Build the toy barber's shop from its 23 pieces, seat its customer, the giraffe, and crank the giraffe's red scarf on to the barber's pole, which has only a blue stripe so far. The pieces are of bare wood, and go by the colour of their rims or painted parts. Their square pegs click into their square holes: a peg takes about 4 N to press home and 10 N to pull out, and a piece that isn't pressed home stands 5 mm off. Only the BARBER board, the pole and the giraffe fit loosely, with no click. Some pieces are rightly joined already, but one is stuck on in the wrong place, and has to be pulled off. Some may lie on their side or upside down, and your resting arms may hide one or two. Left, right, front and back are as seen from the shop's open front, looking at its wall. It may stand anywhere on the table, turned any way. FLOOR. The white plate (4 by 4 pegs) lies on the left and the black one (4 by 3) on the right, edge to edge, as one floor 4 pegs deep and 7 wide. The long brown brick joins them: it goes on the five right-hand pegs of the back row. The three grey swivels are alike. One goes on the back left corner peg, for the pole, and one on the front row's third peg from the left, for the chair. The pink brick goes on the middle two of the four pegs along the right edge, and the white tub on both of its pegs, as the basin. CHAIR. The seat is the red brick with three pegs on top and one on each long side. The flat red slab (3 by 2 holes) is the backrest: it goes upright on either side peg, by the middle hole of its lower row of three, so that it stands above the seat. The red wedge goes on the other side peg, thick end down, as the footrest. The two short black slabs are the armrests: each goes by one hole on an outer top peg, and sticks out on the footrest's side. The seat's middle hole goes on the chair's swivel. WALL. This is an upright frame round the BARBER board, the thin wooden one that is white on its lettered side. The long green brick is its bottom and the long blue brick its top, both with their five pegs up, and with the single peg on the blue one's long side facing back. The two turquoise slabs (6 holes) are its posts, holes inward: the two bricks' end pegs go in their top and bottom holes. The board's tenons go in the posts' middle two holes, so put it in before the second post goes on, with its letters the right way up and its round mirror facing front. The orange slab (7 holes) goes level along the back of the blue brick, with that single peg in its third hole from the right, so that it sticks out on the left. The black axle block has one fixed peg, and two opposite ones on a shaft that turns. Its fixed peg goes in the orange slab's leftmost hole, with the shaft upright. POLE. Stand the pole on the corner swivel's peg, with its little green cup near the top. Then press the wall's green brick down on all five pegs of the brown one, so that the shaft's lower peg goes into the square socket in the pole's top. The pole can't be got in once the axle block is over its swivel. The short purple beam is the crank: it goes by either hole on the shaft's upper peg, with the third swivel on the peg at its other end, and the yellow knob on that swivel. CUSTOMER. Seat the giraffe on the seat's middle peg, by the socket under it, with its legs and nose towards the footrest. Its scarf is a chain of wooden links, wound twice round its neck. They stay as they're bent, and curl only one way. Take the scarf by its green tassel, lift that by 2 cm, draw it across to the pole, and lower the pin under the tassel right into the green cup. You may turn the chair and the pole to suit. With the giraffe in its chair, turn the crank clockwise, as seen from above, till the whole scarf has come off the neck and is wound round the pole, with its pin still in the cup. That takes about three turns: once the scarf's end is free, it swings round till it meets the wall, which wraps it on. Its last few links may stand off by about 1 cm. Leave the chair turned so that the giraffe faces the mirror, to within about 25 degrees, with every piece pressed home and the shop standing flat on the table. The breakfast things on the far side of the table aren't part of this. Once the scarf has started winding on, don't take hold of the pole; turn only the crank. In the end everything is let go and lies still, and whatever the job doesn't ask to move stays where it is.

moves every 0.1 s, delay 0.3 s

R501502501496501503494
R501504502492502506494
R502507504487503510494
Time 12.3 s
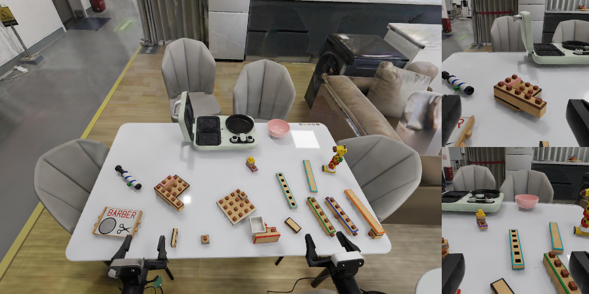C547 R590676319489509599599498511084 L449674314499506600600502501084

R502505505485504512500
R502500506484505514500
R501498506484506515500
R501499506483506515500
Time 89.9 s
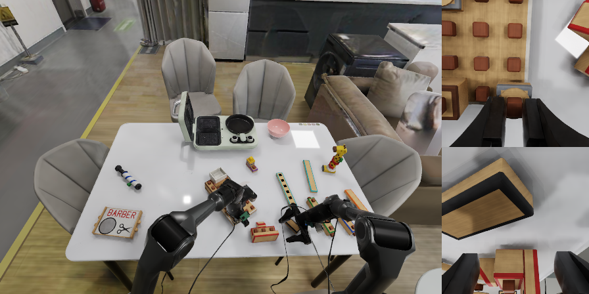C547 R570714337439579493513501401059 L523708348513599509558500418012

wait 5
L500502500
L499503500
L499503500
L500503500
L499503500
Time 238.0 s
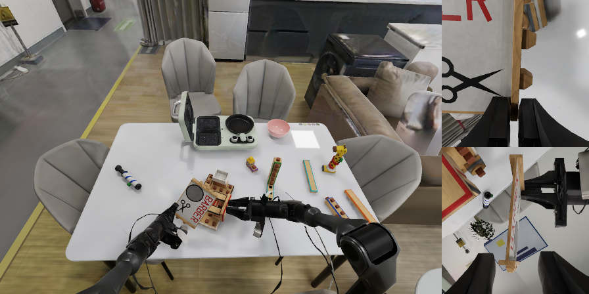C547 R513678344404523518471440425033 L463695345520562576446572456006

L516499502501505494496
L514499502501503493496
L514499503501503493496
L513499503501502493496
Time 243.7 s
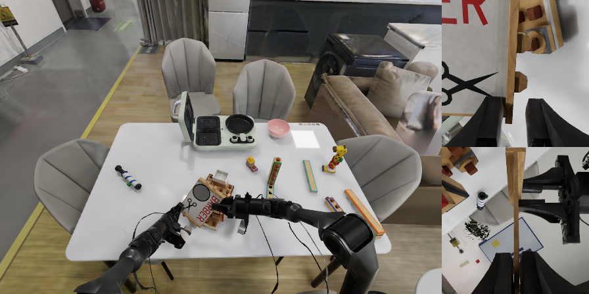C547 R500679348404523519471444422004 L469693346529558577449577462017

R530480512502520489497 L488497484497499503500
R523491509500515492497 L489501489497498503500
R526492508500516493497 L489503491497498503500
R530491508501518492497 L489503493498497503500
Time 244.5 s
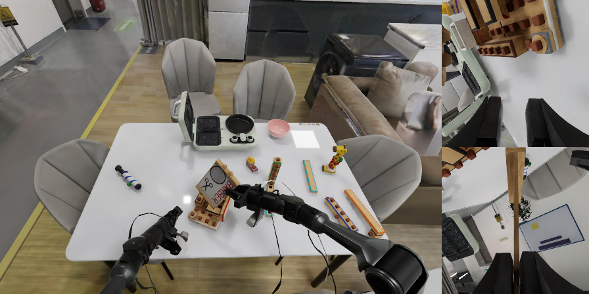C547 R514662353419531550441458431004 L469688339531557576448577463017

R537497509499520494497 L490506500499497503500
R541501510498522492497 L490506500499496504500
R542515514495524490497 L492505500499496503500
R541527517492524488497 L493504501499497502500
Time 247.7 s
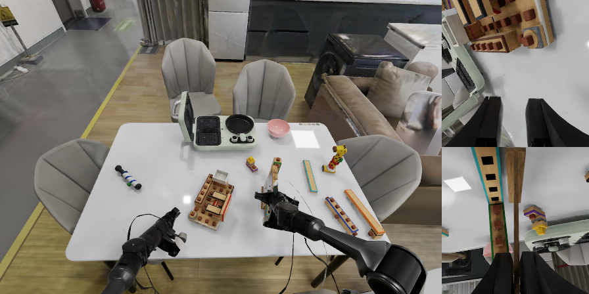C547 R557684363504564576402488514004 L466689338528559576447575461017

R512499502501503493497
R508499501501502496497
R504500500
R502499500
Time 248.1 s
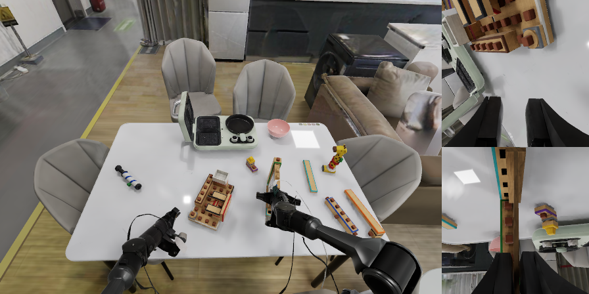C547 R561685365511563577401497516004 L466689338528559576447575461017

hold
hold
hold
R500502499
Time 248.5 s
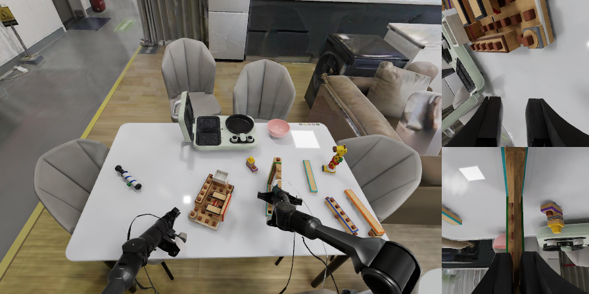C547 R562685365513562578402499517004 L466689338528559576447575461017

R500505499
R500505499
R499505500
R498503500
R498502500
R498501500
R498501500
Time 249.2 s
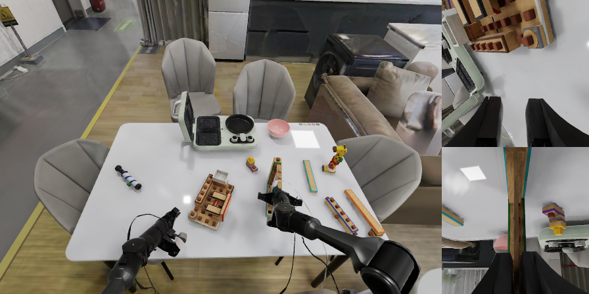C547 R562686365514561578402500518004 L466689338528559576447575461017

R498501499
R498501499
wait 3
R498499501499499500497
R498499502
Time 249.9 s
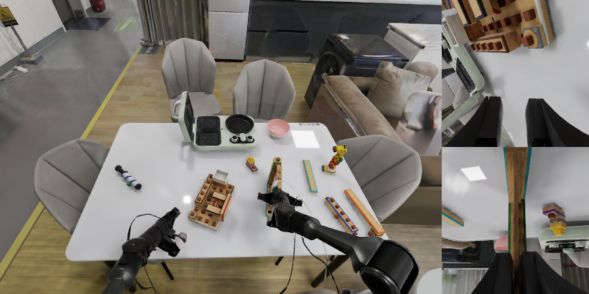C547 R563686365514562578402500518004 L466689338528559576447575461017

R499498504500499499497
R500498506
R500498506
R500498505
R500497504
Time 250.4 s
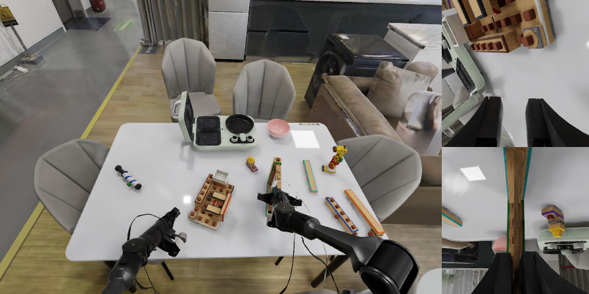C547 R562687365514562577401501517004 L466689338528559576447575461017

R500497504
R500498503
R501498502
R501498501
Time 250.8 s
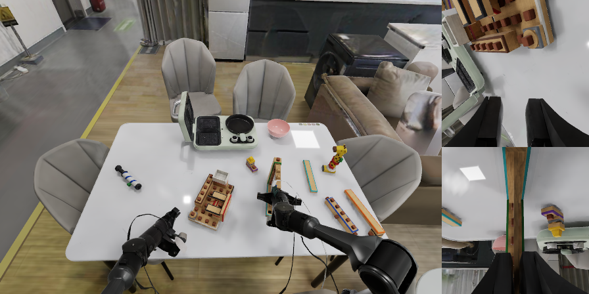C547 R562687366514562577401501517004 L466689338528559576447575461017

R500498501
hold
hold
hold
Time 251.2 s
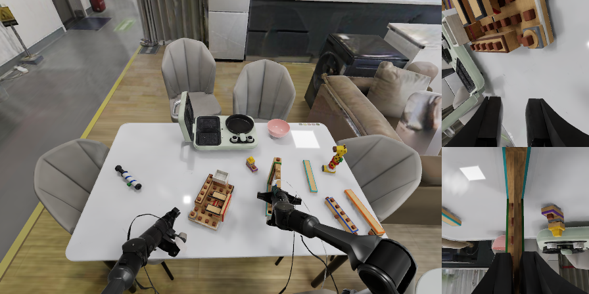C547 R562686367514562578401501517004 L466689338528559576447575461017

hold
R501501500
R501502500
R501502500
R500503499
R500505499
R500506498
R500509498
R500511497
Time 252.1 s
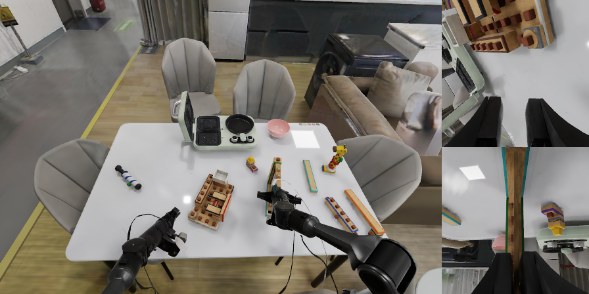C547 R562686367514561578401500517004 L466689338528559576447575461017

R500512497
R500509497
R500506498
R500506498
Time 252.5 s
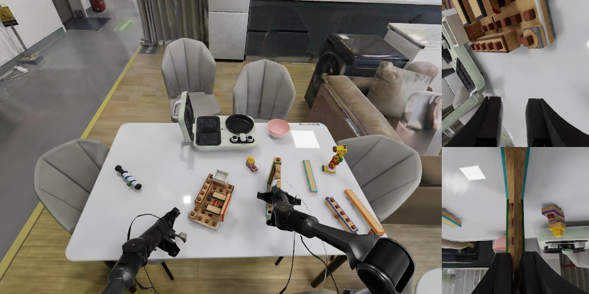C547 R562688367514561578402500518004 L466689338528559576447575461017

R500506498
R500505498
R500506497
R500505498
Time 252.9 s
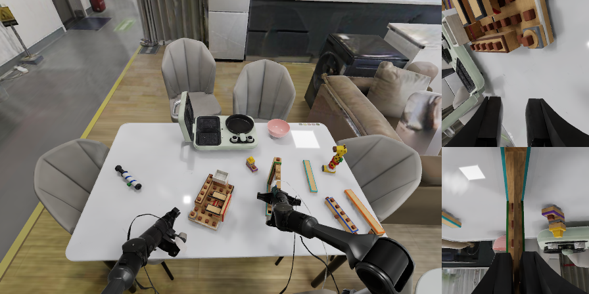C547 R562688367514561578402499517004 L466689338528559576447575461017

R500505498
hold
hold
hold
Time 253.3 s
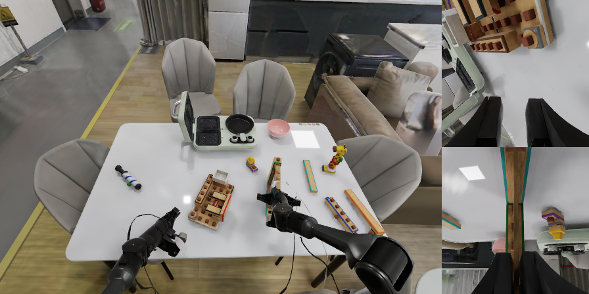C547 R562689367513561578401500517004 L466689338528559576447575461017

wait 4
R501500500500500500514
R500499500500500500514
R500498500500500500510
R499496502
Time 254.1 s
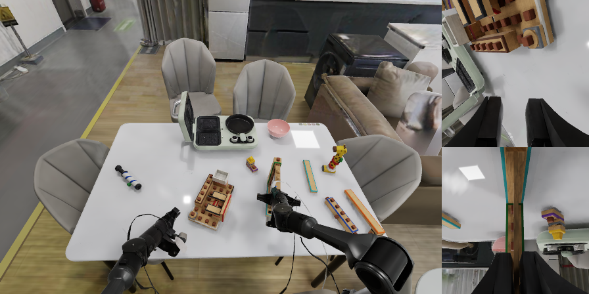C547 R562689367513561578401500517006 L466689338528559576447575461017

R497491496
R496486490
R497481482
R501476477
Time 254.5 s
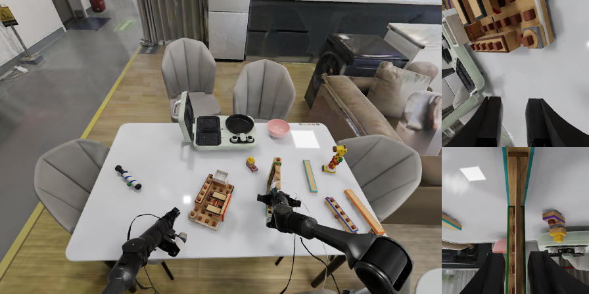C547 R562690366514562577401501517017 L466689338528559576447575461017

R512479474500505502510
R522484473498508503510
R531493474497511504514
R536500475496512505510
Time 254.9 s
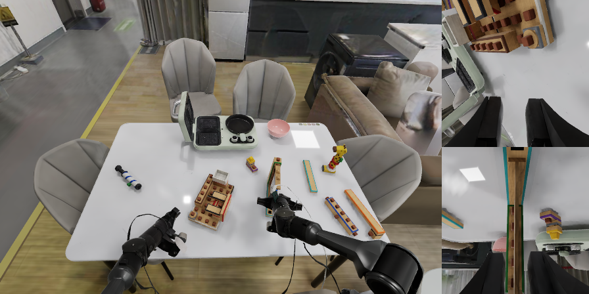C547 R562686360513562577401501517020 L466689338528559576447575461017

R536503479496512505505
R537505481496514505505
R537507482496515505505
R531508485496513505500
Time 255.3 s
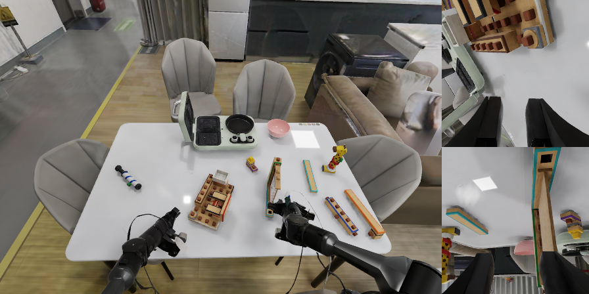C547 R572685351520566573404497528036 L466689338528559576447575461017

R531510491496515505500
R532511495495517505500
R534513503494520504500
R534515509494521504500
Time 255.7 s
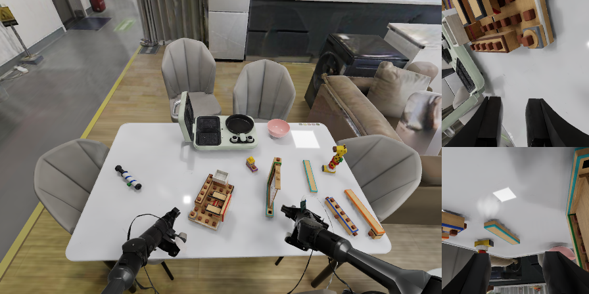C547 R584687345528570565410494544041 L466689338528559576447575461017

R534517514494521503500
R535516515494521504500
R536517514495521505500
R536518513495521505500
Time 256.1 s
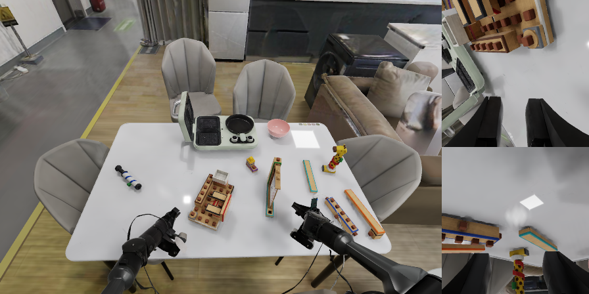C547 R596692346539575553423495564041 L466689338528559576447575461017

R523512510497513504500
R523512509498513504500
R525512508499514505500
R522511508499513505500
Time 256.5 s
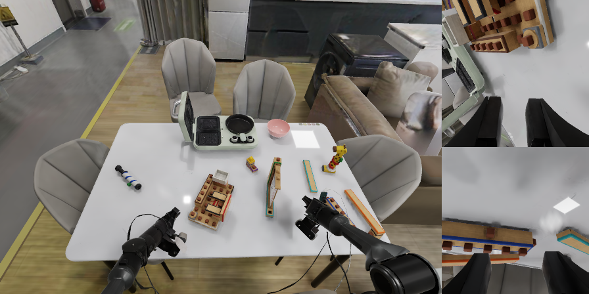C547 R608698349548580536441499581041 L466689338528559576447575461017

R519511507500510504500
R516510507501508504500
R515509507501507503500
R513507508502507503500
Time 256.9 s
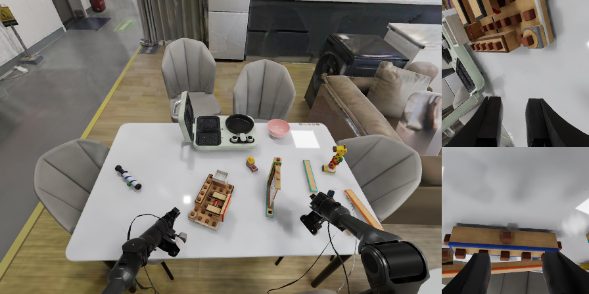C547 R617702349551582526454501589041 L466689338528559576447575461017

R509505507502505503500
R506504507502504503500
R505503507502503503500
R505504507503503503500
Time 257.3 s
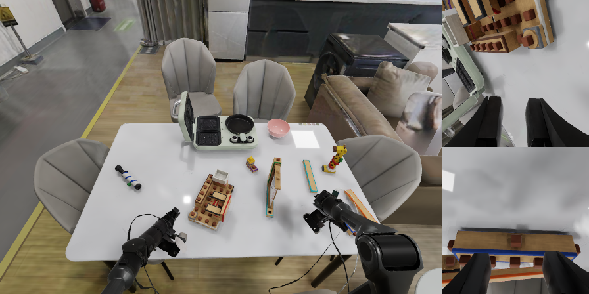C547 R622706350552583520462502592041 L466689338528559576447575461017

R506504507503502502500
R506504507503502502500
R504502507502502502500
R503500506
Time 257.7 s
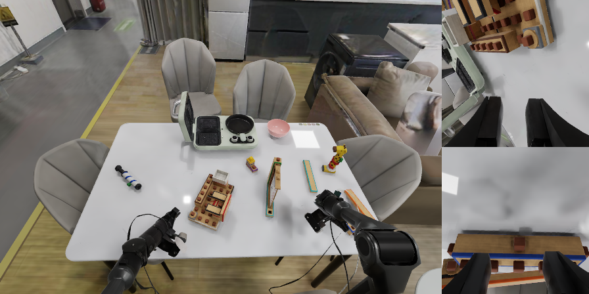C547 R624708350552584518464502593041 L466689338528559576447575461017

R501498507
R501497506
R500498506
R500497506
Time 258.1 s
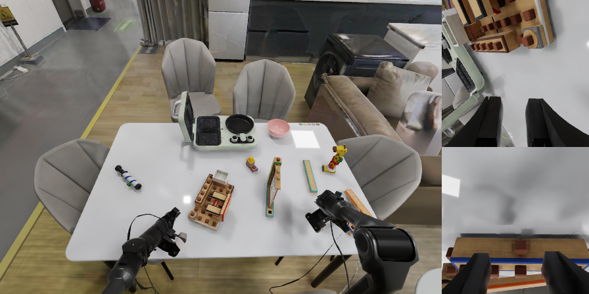C547 R625709350551584517465502594041 L466689338528559576447575461017

R500498505
R500499503
hold
hold
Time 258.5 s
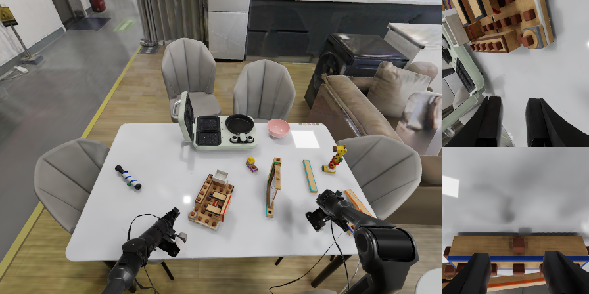C547 R625709351551584518466500594041 L466689338528559576447575461017

hold
R504506502
R508513503
R508511503
R508511502
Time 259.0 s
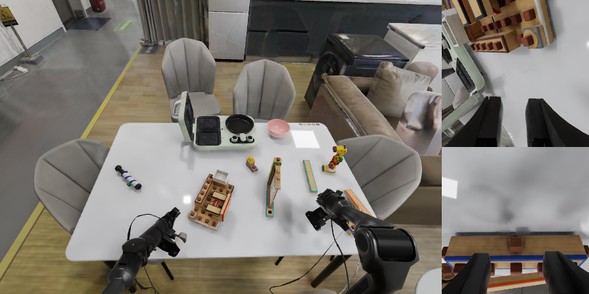C547 R625709352550584518466500594041 L466689338528559576447575461017

R508511501
R508511501
R507510500
R506509499
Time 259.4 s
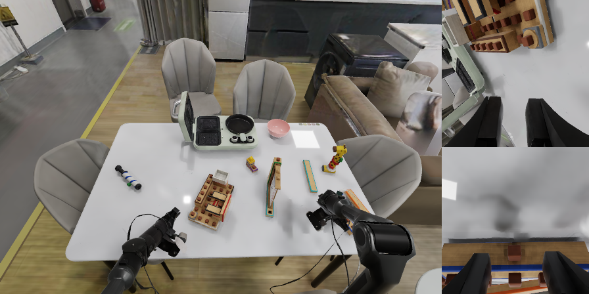C547 R628713353550585519466499594041 L466689338528559576447575461017

R504506498
R504506498
R504507497
R505508497
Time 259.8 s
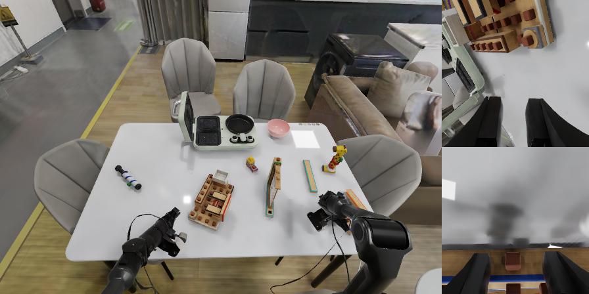C547 R629716354550585519466499594041 L466689338528559576447575461017

R504505497
R502503496
R501502496499500499460
R501501496499500499460
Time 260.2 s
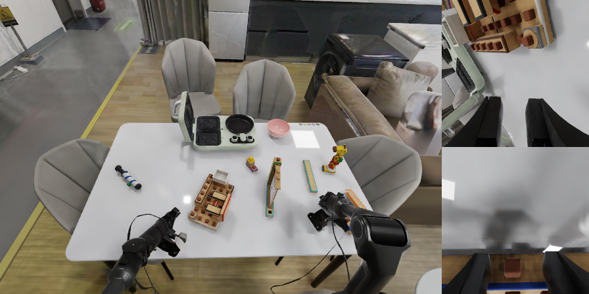C547 R630717355550585519466499594041 L466689338528559576447575461017

R501501496499500499475
R501501496499500499488
R500501496499501499488
R500501496499501500488
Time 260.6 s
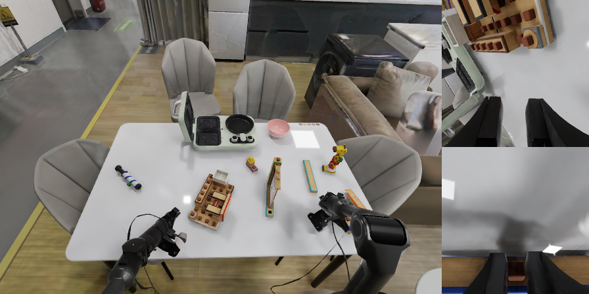C547 R631718355550584519465499594013 L466689338528559576447575461017

R500500496
R500500497
R500500497
R500500497
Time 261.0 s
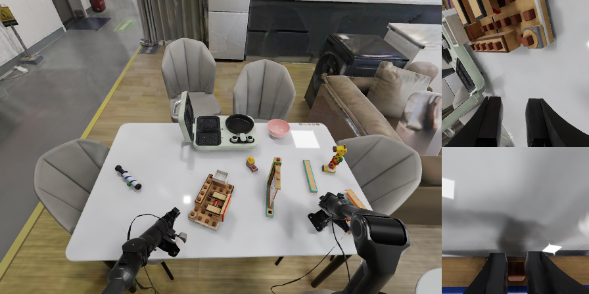C547 R631718354550584519465499594013 L466689338528559576447575461017

R500500497
R500500497
R500500498
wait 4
R501492501
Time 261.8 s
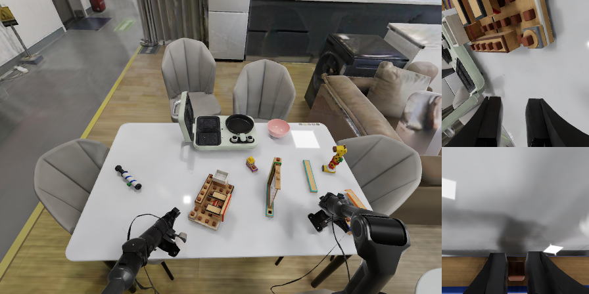C547 R631718354550584519466499594013 L466689338528559576447575461017

R501483502
R501473503503500500490
R502464507507500500490
R503459512514502500490
R503458513518503501490
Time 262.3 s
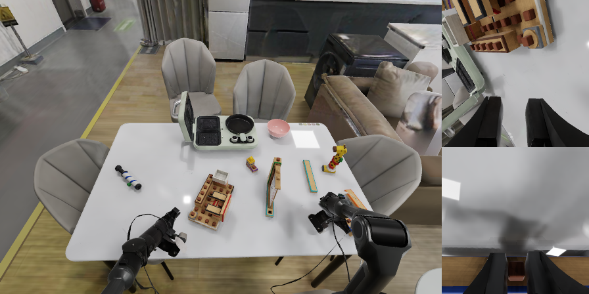C547 R631717352550585516467502594013 L466689338528559576447575461017

R503459513523505502490
R502462512525506503490
R502466513527506504490
R502468515528505505490
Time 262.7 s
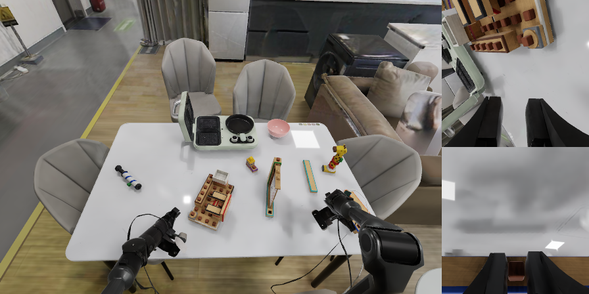C547 R631706352550584522470493595013 L466689338528559576447575461017

R503473518528504506490
R504477522527504507490
R505482524526505509490
R505485525526505511490
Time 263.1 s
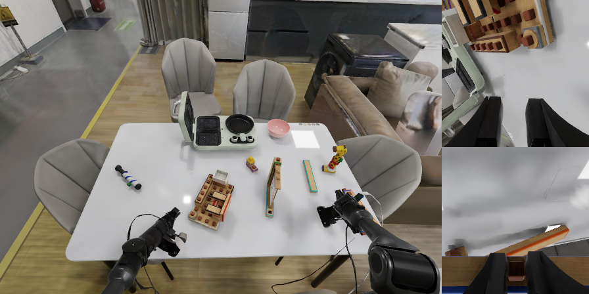C547 R633697350549579536484467593013 L466689338528559576447575461017

R503486525526505513490
R502485525526504513490
R500485525526504514490
R499484524526503515490
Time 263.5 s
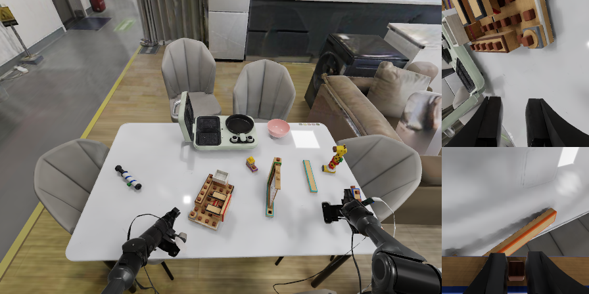C547 R636696352546576546497450587013 L466689338528559576447575461017

R497484523526503517490
R495483522525503518490
R493482521525503519490
R492481520525503520490
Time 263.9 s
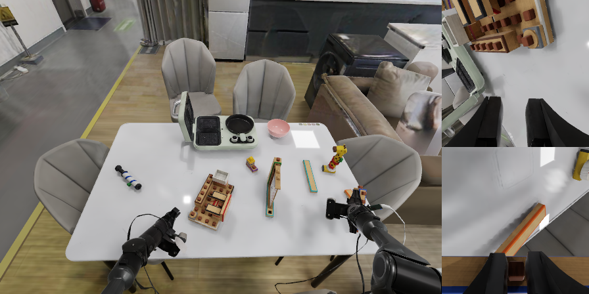C547 R638696354541573555513435575013 L466689338528559576447575461017

R491480520525503522490
R489479519524502522490
R486480517522501523490
R485481515521501524490
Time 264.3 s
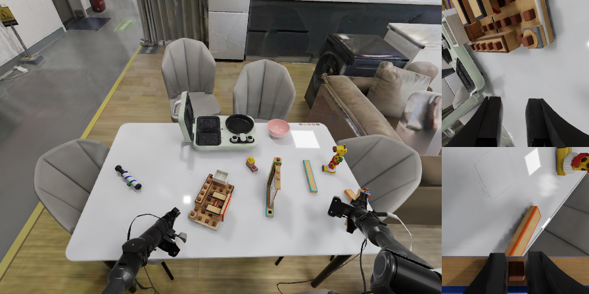C547 R639696355533568565534427559013 L466689338528559576447575461017

R484481513521501525490
R483480512520501525490
R483479511520501526490
R482479511519501527490
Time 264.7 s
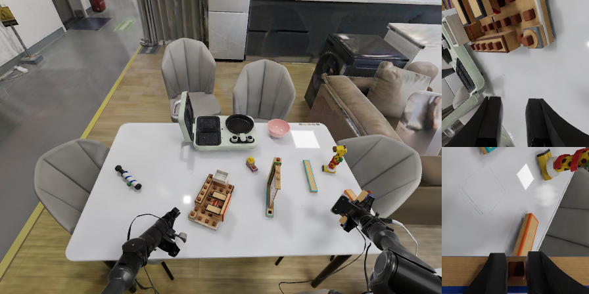C547 R637696355525566571551429548013 L466689338528559576447575461017

R480481511518500527490
R479482511517499528490
R477487513514498528490
R476493516512497530490
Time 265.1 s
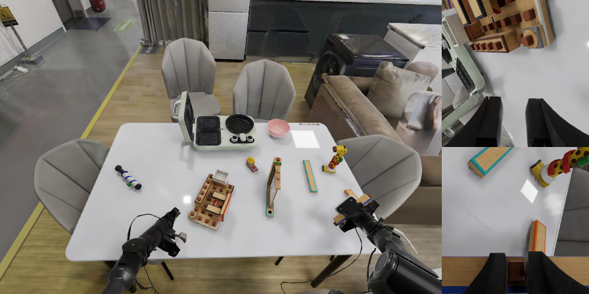C547 R635696354515562577569438537013 L466689338528559576447575461017

R474501518509496531490
R473505519507496531490
R473504519507496531490
R475501520507496530490
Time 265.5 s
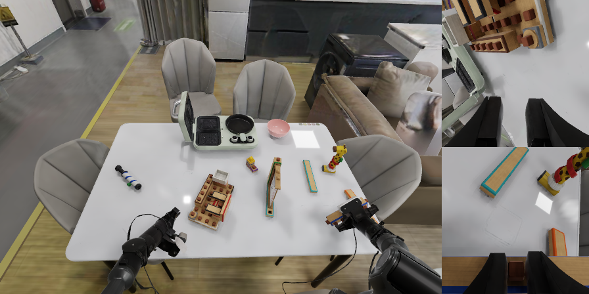C547 R630697353502561579583455532013 L466689338528559576447575461017

R480493519508496523490
R484491518509497520490
R485490517509497517490
R486490516509498517490
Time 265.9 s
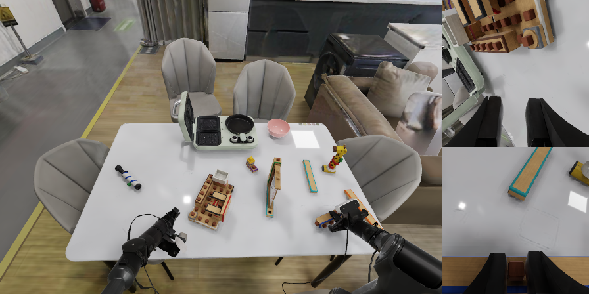C547 R623706354485563576592480534013 L466689338528559576447575461017

R487487516509498516490
R488487516510498514490
R489488516510498512490
R490489515509498511490
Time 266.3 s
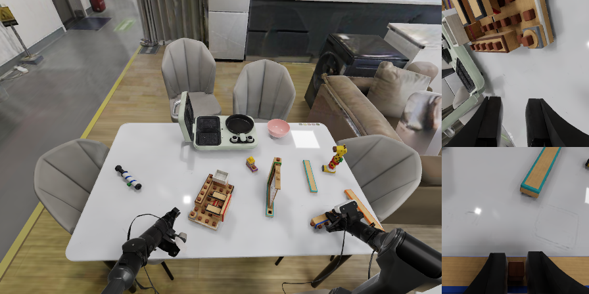C547 R621709354478563575593491535013 L466689338528559576447575461017

R490491514509498510490
R491490513509498509490
R491489513509498508490
R492488512508498507490
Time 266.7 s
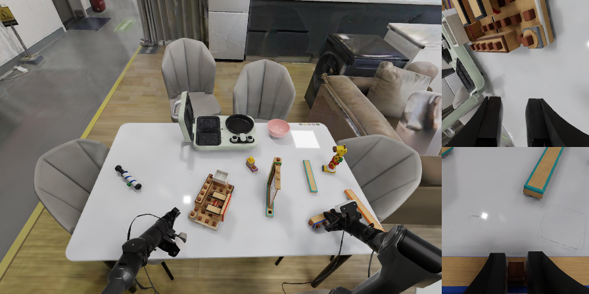C547 R620710355475561575594496535013 L466689338528559576447575461017

R492488512508498507490
R492488512508498507490
R492488511508498507490
R492488511508498507490
